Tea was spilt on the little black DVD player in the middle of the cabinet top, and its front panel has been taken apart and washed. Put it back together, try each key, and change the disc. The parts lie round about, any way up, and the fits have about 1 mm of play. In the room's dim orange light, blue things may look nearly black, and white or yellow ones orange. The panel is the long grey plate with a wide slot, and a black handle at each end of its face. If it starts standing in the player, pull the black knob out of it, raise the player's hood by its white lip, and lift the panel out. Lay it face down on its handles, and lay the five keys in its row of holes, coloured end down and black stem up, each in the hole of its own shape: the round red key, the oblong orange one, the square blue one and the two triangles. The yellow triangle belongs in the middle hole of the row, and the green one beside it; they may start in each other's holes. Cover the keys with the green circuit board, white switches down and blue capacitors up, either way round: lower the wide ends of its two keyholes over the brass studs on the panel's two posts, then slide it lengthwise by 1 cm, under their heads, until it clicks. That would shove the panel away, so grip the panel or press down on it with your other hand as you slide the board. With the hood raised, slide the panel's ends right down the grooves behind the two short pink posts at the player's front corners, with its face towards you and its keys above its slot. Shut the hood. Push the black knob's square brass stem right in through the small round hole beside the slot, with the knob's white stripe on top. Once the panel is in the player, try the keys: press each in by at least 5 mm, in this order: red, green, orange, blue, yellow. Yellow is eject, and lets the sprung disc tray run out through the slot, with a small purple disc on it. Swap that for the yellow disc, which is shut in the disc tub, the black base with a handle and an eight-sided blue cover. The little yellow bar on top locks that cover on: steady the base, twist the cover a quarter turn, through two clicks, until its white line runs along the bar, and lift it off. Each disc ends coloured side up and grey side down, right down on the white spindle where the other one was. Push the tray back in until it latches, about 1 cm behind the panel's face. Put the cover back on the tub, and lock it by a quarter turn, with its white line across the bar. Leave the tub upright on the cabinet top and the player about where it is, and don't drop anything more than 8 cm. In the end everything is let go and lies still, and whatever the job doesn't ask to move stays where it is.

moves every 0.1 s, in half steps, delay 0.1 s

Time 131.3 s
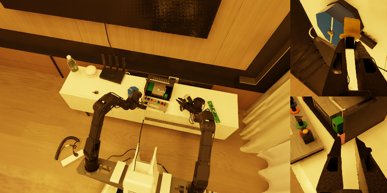C559 R563808429439532573577502564015 L484811432504573569457563436009

L547496489502528524491
L547496491500528525491
L548496493500526527491
L550496494502526526491
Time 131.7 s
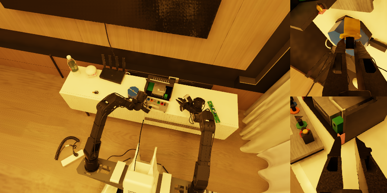C559 R563808429439532573577502564015 L492811430504573568434553447009

L552496494502528524491
L550498494500528525491
L550496496502528524491
L553498498502528524491
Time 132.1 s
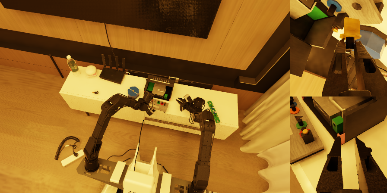C559 R563808429439532573577502564015 L501811429504573568416539463009

L555498497502528524491
L553498499500526525491
L553498499500526525491
L552500504501526522491
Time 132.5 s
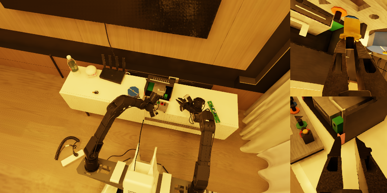C559 R563808429439532573577502564015 L511811428503574567404521481009

L547500507503524520491
L534500506501516514491
L521502511500510510491
L512504516500508508491
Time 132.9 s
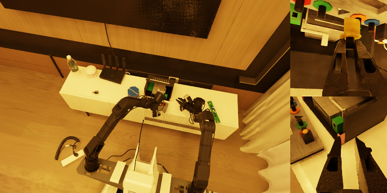C559 R563808429439532573577502564015 L519812429504574567400508497009

L507504519501506506491
L504504516501506504491
L504506516501504504491
L502506518499504506491
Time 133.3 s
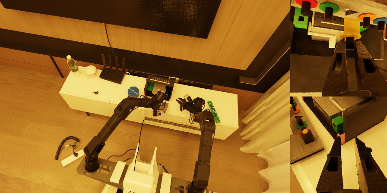C559 R563808429439532573577502564015 L521813431505574567400505502009

L504506516499504506491
L501502512
L499500506
hold
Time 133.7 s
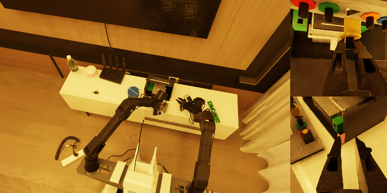C559 R563808429439532573577502564015 L522814433504574567400502504009

hold
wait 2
L497500505498510500491
L498502509496518501491
L494506508498510500491
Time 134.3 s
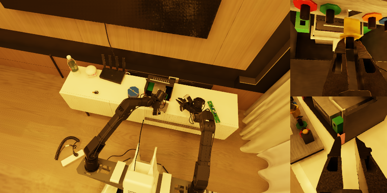C559 R563808429439532573577502564015 L522814434507575565400501509009

L495510503
L499510496
L501508496
L501506498
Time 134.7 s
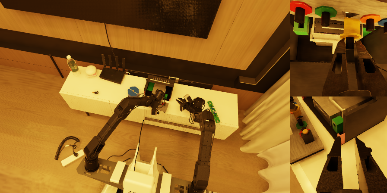C559 R563808429439532573577502564015 L522815434508575565401501512009

L500504500
L500504498
hold
hold
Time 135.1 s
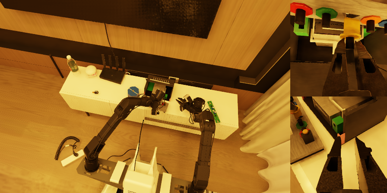C559 R563808429439532573577502564015 L522816434509575565401501512009

hold
hold
L503500497500494502491
L507500494501490504491
L509500496500492502491
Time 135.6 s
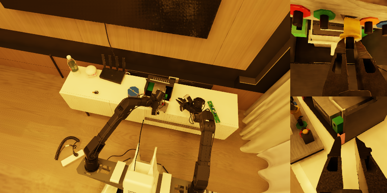C559 R563808429439532573577502564015 L521816435506575566400500509009

L507498496
L505498497
hold
hold
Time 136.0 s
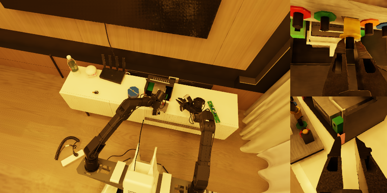C559 R563808429439532573577502564015 L521817435503575566400499506009

hold
hold
hold
hold
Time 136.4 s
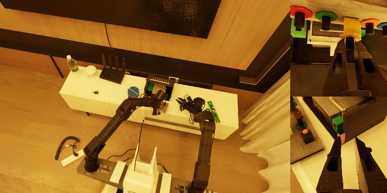C559 R563808429439532573577502564015 L522817434503575566400499506009

hold
L497504503
L495508503
L493508504
L495508503
L497506503
L499508502
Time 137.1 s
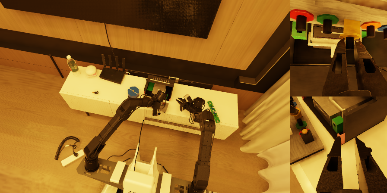C559 R563808429439532573577502564015 L522817434504575566400500506009

L497508503
L497504503
L497504503
L499502502
L499504502
hold
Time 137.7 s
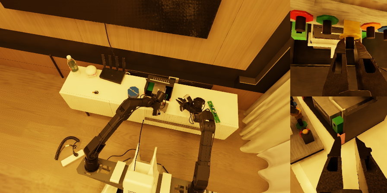C559 R563808429439532573577502564015 L522818434504575566400500507009

hold
hold
hold
R517506494490512500514 L500504500
R535512490479524499514 L500510500
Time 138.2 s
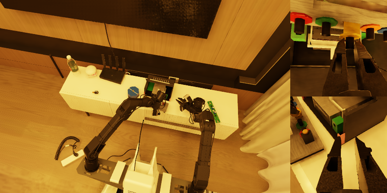C559 R563808429440532573578502563017 L522818434504575566400500507009

R544508485475530498508 L498516500
R544504485477532499500 L498518500
R544502485479532499500 L498516499
R544504485479532499500 L498510499
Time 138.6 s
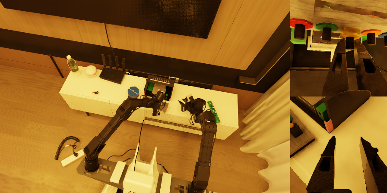C559 R570810427456544578589510545028 L522820435504575566400500507009

R544506485481532498500 L498504499500500502514
R544504485483532498500 L498502500500500502505
R544506485483534498500 L500476484499498496500
R542506486484534500500 L501450469498496492500
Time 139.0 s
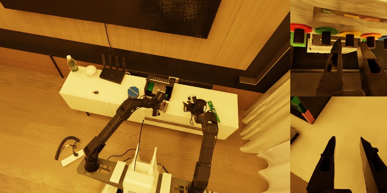C559 R579812424475555579597513522028 L522821434504575566400500506015

R524502490490520500500 L501454477499496494500
R525502492492520500500 L497472486496490484500
R535504492487530499500 L484494494492480475500
R540506488487534499500 L476498495491476471500
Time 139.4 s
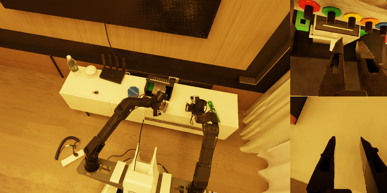C559 R585813422489562578599515502028 L521814431507576564400510500014

R540506488489534498500 L477492499491476471500
R541506490489536498500 L481494498491476471500
R540508488489536498500 L483496498489476472500
R539506491491536496500 L483498498490476474486
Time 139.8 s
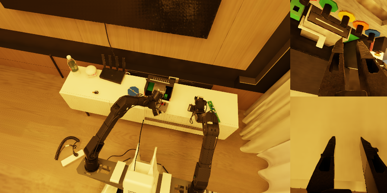C559 R594815419510569572596513475028 L518814430513578561406530482014

R538508489491536496500 L481498498490476474486
R537508491493534498500 L481498498488476474500
R539510491495536497500 L481500498488476474500
R540514488495536495500 L483500498488476474500
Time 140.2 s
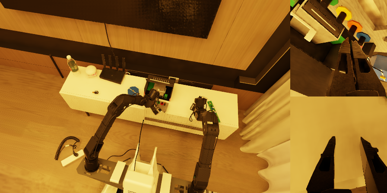C559 R603816417529572563586509450028 L515813430518580557418545463000

R540516488495536495500 L483500496486476475500
R540516488495536495500 L481500498486476475500
R542514488496536493500 L482500500486476475500
R542514488498536492500 L482500500484474475500
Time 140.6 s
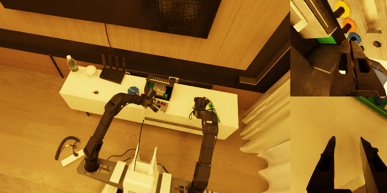C559 R611817415547572552571505429028 L512814429525582552436554446000

R542516488498538492500 L481502498484474477500
R542518488498538490500 L481500498484474477500
R545518489500536490500 L483502498482474478500
R544518487500536490500 L483502498482476478500
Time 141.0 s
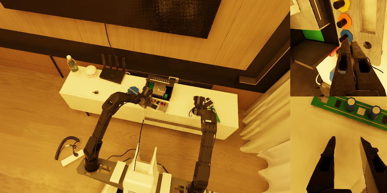C559 R619819412563568537549502413028 L510814429530583548458556429000

R546518487499536488500 L481502498481476480500
R544518487501534487500 L479502499481474480500
R544520487503534487500 L482500500481474480500
R529516491500522492500 L483502498479474480500
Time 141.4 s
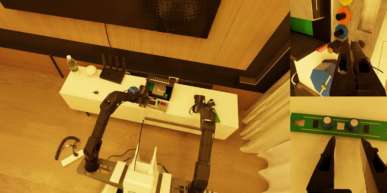C559 R627820410576562521526502404028 L507814429535583543480551416000

R512512497497506497500 L483502498479474480500
R502506500 L481502496479474482500
R501502498 L481504496479474482500
R501502498 L483504496477474483500
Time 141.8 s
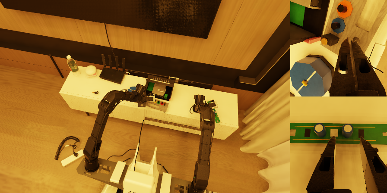C559 R629822409578560517521501402028 L504814429540583538504539408000

L481504498477474483500
L481502498475474483500
L481500498476474485500
L483500498476474485500
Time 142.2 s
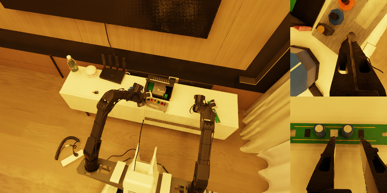C559 R629822409578560517520501402028 L501815429545584531525522406000

L485500499476474485500
L484500500476474485500
L484500502476474485500
L482500500474474488500
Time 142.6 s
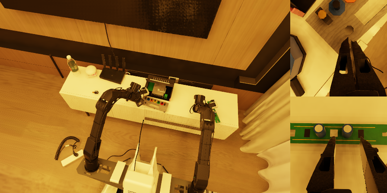C559 R630822409578560517520501402028 L499815428549583525543501410000

L484502500474474488500
L484502500474474488500
L484502500472474488500
L490502500484486494500
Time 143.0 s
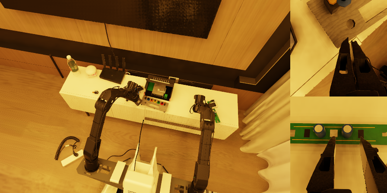C559 R630822409578560517520501402028 L496816428553583519558481421000

L497500503
hold
hold
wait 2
R511510503
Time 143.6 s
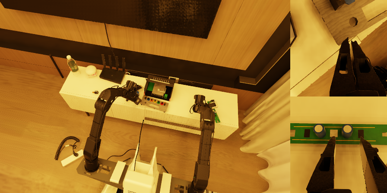C559 R630822409578560517520501402028 L495815428554582518561476424000

R522516507499500502500
R522520505
R520514506
R514514505
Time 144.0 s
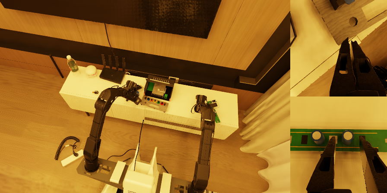C559 R633824410578560516520500402028 L495816428554582518561476424000

R514512505
R512512505
R512510505
R509508504
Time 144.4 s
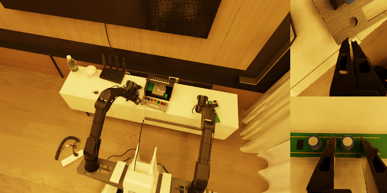C559 R635827410578561515520499402028 L495816428554582518561476424000

R507506504
R505504505
R503504503502498501472
R500502502500498502472
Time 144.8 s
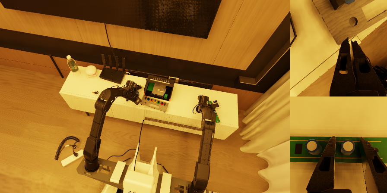C559 R637827411578561516520500402021 L495816428554582518561476424000

R500502500500500502485
R498500500500500502486
R498502500498500500486
hold
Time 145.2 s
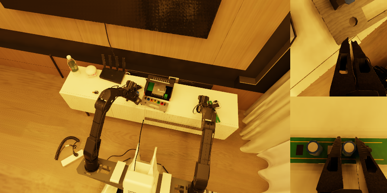C559 R637827411578560517520501402015 L495816428554582518561476424000

hold
hold
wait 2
R500472498
R500442498
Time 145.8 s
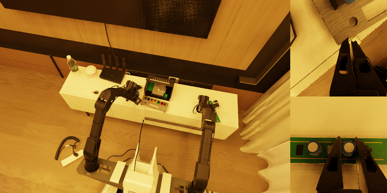C559 R637827411578561516520500402015 L495816428554582518561476424000

R482426502500494502490
R466414514504490501490
R471434515506492501490
R456452515504490501490
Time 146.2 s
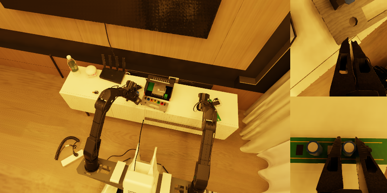C559 R634818411576562517523499403015 L495816428554582518561476424000

R444460514500486502490
R433462514501484504490
R428460517503482503490
R428460517504482501490
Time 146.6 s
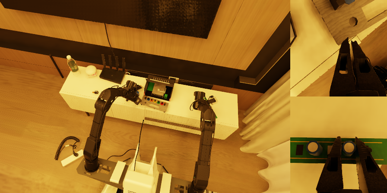C559 R624813413573564523532498405015 L495816428554582518561476424000

R428466517505482503490
R426470516503482503490
R423472514502482501490
R425474514502482501490
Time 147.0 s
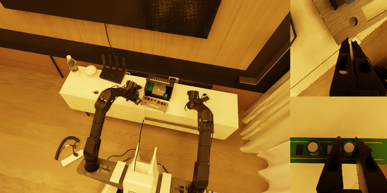C559 R610809415569566531543498410015 L495816428554582518561476424000

R424476510503480503490
R424476510505480503490
R426474508504482501490
R424476508504482501490
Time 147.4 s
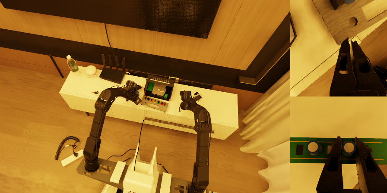C559 R596807417563567539554498416015 L495816428554582518561476424000

R422476509504482501490
R426478508505482503490
R424480510505482503490 L508512500
R423480512504482501490 L516522500
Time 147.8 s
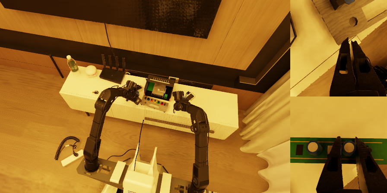C559 R582805418557567547564499423015 L495816428554583517561476424000

R425482514504482501490 L520528499498500500500
R424486518504482501490 L513526501
R425488520504482501490 L503522505
R425490522504482501490 L497520505
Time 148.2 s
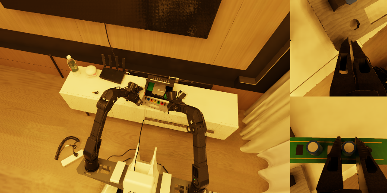C559 R568803420551567555573500432015 L497821428553583516561475425000

R425492522506482501490 L497516503
R424492525506482501490 L498514500
R428494524506484501490 L498512500
R428496524506484501490 L498512499
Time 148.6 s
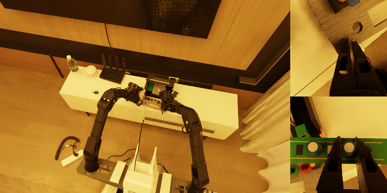C559 R555802424543565562581501442015 L497823429554583517561475425000

R426498524506482499490 L498512499
R426500524504482499490 L498514499
R425504522506482501490 L496512499
R427508520506484501490 L495512497
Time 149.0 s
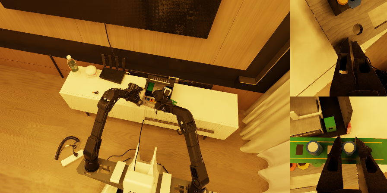C559 R541803429537563568588501452015 L498823429555582517561475425000

R434510516504486501490 L495512497
R451506512504490501490 L495512497
R467510510504494501490 L495512497
R476514510504494501490 L495512497
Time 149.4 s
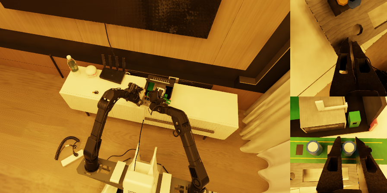C559 R531805431531562572592501460015 L498823429555582517561475424000

R478514511 L495512497
R481512509502496500490 L495510497
R485508508 L495510497
R487504507 L495510497
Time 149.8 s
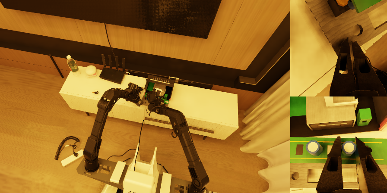C559 R528809433529561574593500463015 L498823429555581518560476424000

R487502507504498501490 L497510497
R487502507 L497510497
R487504505502496501490 L495508497
R491502504 L495508497
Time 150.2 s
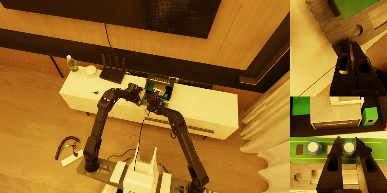C559 R526811433528561574594500465015 L498823430555581518560476424000

R495494503 L497508497
R499488504 L495508497
R499488504 L495510497
R499488504 L495510497
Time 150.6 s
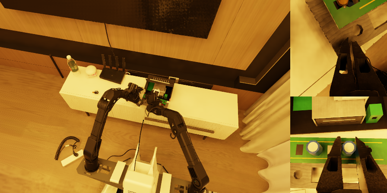C559 R525813433527561574594500466015 L498823430555581518560476424000

R499488504 L497508497
R499490502 L495508497
R500492502 L495510497
R500496500 L495510497
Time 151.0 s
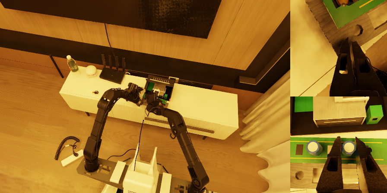C559 R524812434527561575594500466015 L498823430555581518560476424000

R500496500 L495508497
L495510497
L495510497
L497508497
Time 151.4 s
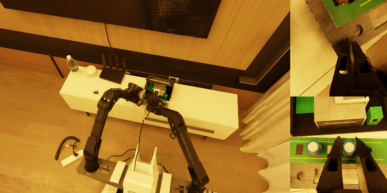C559 R524811434527560575594501466015 L498823430555581518560476424000

L495510497
L495510497
L497508497
R502504500500500498490 L495510497
R501508498497500495490 L495510497
R501512498 L495510497
R500516500 L495508497
R500516500 L495508497
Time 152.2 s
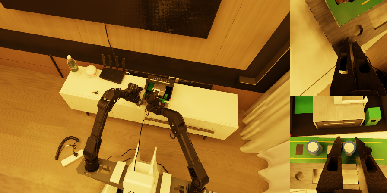C559 R525811434528560575594499466015 L498823430555581518560476424000

R500512500 L495508497
R502506500 L495510497
R502504501 L495510497
R502504501 L495508497
